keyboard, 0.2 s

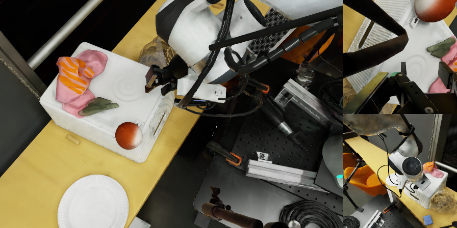R -43 677 378, -59 80 -4, -79 -59 -17, 50. Camera 945, 0 91 41, 100 0 0

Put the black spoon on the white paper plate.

> d52 f15 w69 i2 e6 l5 x1
